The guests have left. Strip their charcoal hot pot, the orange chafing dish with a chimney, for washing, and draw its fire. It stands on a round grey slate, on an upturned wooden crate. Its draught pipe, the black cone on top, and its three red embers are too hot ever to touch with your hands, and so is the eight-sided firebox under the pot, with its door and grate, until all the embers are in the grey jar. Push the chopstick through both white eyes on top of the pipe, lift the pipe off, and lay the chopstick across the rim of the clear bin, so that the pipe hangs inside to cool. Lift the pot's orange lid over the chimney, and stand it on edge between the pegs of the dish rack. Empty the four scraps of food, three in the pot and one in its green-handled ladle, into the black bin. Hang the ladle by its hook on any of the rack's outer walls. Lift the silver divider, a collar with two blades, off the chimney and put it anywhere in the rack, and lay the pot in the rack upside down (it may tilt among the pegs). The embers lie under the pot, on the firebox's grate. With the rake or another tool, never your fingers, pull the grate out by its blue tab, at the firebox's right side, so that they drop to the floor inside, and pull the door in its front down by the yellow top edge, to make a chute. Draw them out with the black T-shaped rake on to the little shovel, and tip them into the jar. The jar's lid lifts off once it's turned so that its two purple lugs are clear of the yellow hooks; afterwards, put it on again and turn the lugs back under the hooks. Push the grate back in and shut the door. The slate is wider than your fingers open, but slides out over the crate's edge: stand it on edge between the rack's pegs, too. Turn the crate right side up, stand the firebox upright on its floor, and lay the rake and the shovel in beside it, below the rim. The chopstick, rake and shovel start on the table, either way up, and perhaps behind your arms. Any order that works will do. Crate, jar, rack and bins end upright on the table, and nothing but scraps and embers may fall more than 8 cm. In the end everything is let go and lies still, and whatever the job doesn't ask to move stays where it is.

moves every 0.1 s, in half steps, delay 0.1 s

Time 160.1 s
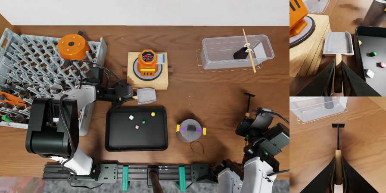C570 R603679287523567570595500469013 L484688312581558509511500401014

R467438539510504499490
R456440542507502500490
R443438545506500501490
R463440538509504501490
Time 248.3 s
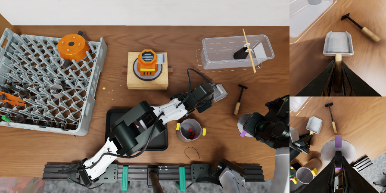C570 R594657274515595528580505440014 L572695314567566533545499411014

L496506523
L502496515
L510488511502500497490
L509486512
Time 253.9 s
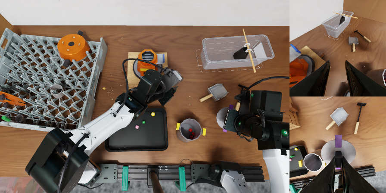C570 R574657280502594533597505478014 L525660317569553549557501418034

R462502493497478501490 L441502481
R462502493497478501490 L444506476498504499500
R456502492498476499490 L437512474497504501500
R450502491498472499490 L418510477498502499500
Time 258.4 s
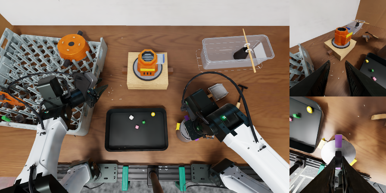C570 R544669274496600506592502539014 L458654316569538562567499426034

R501512498493500496490
R501512498493498496490
R501514498493498496490
R501512498493498496490
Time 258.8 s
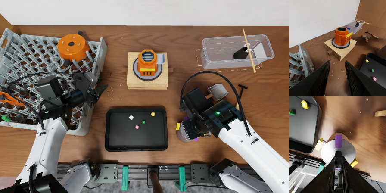C570 R544671274498600501592501539014 L458654316569538562567499426034

R500506500
hold
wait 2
R500502500498498499514
hold
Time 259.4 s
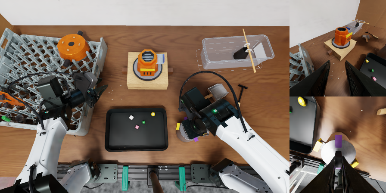C570 R544672274500600499592501539015 L458654316569538562567499426034

hold
R500498500502500501490
R500496500502500501490
R500496500502500501495
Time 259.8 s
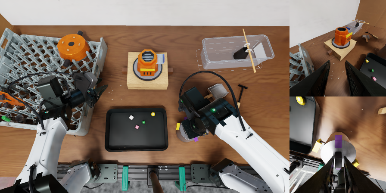C570 R544673273500600498592500539020 L458654316569538562567499426034

hold
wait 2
R499498502502472501500
R499498502502446501500
R500498500503424499500
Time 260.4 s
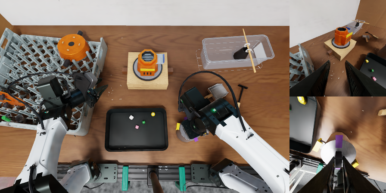C570 R544673274500600498590501544017 L458654316569538562567499426034

R500498500503414499500
R500500500501408498500
R500502500501406498500
R500502500501404498500
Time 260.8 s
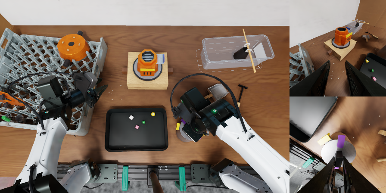C570 R544672274500600499565501576017 L458654316569538562567499426034

R500502500501404498500
R500502500499404497500
R500502500499404497500
R500502500498430499500
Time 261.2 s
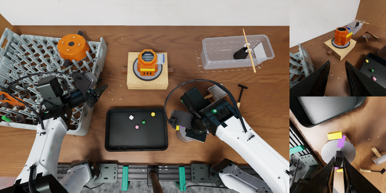C570 R543672274500600499525500597018 L458654316569538562567499426034

R500502500498456499500
R500502500498478499500
R500502500498490499500
hold
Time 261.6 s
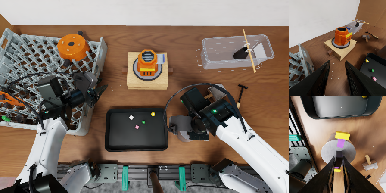C570 R543672274501600500502500600018 L458654316569538562567499426034

hold
hold
hold
R500502500500500500540
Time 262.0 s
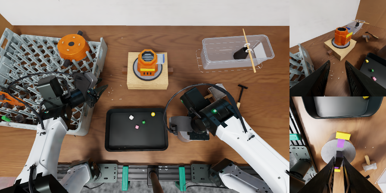C570 R543672274501600500500500600018 L458654316569538562567499426034

R500502500500500500540
R500502500500500500540
R501502498500500500534
R501502498500500500522
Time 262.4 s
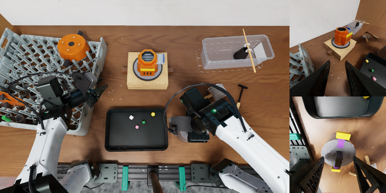C570 R543672274501600500500500600076 L458654316569538562567499426034

R501502498500500500506
hold
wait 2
R502454501
R501406503498502499500
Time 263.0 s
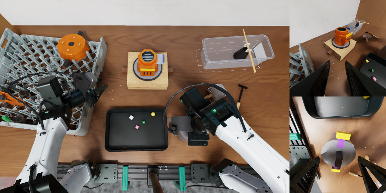C570 R543672274501600499500501600089 L458654316568538562567499426034

R481404540507514511500
R464434572514524523500
R474472555507524520500
R471476557504528524500
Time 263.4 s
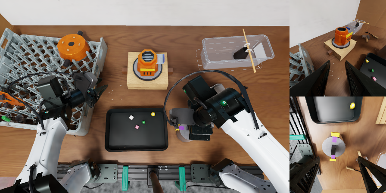C570 R541659279497600502504498600089 L458654316568538562567499426034

R463472566507530527500
R460470571507530527500
R461470570505532526500
R459468573506532529500
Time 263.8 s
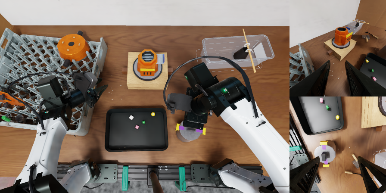C570 R536656289487599508517494598089 L458654316568538562567499426034

R461470572506532529500
R461470572506534529500
R459468576506534529500
R460468574506532529500
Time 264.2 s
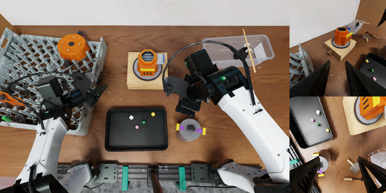C570 R530653301477596516531492595089 L458654316568538562567499426034

R462468575506534529500
R464468576505534531500
R465468574505532531500
R465468574505532531500
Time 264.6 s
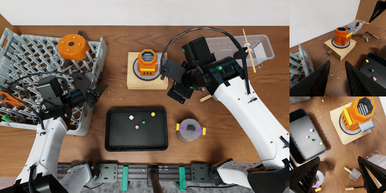C570 R523649313467591526545491589089 L458654316568538562567499426034

R464466576505534531500
R467468571503532530500
R466468573501532529500
R462470571504530528500
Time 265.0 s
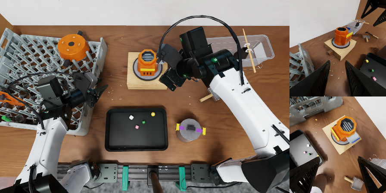C570 R517645325460585535558493581089 L458654316568538562567499426034

R463470569505528526500
R468488553502522520500
R472502544499516513500
R473512533499512509500
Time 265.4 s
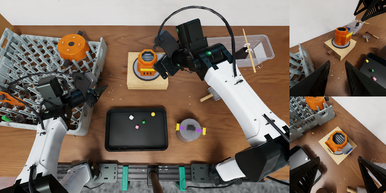C570 R512643335456579543567497574089 L458654316568538562567499426034

R475512530500510507500
R480506525501508505500
R485506521500508504500
R488504521501506503500
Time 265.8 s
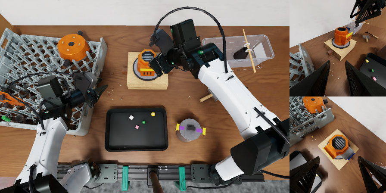C570 R509646338455577544569499572089 L458654316568538562567499426034

R487502522502506504500
R487498522502506504500
R490498517502504501500
R491498511502500501500
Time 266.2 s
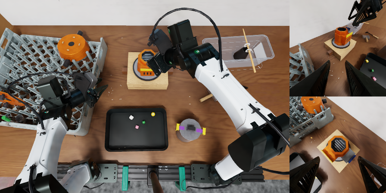C570 R508648340455577544570500571089 L458654316568538562567499426034

R493494508
R495494509
R495494509
R495494509
R495494509
R495494509
R495494509
R497494505
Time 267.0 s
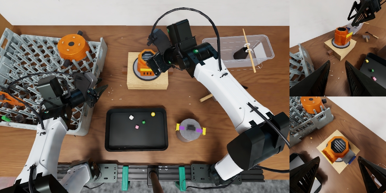C570 R507648341455577545570500571089 L458654316568538562567499426034

R498496503
hold
hold
hold
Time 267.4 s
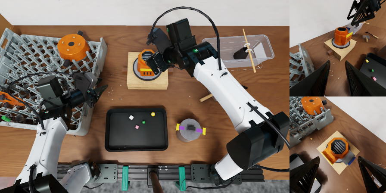C570 R507647341454577545570500571089 L458654316568538562567499426034

hold
R489518510
R481532519500502500500
R479544520
R489534510
R492524509
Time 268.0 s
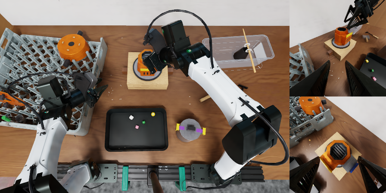C570 R503652344454576545570499571089 L458654316568538562567499426034

R492518509500504500500
R492522509
R493524508
R498518503
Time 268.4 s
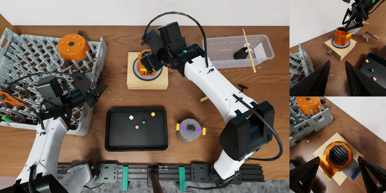C570 R501655346454576546570499571089 L458654316568538562567499426034

R498516503
R495514504
R494516506
R494518506
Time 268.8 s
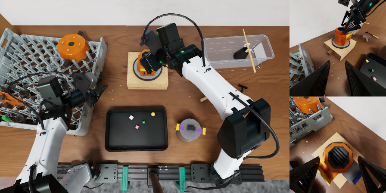C570 R501657347455576546571499571089 L458654316568538562567499426034

R497510505
R501504503
hold
hold
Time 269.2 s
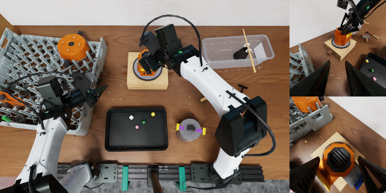C570 R500659347455577546571499571089 L458654316568538562567499426034

R502500501499502502460
R502500501499502502460
R502500501499502502460
R502500501500500500460
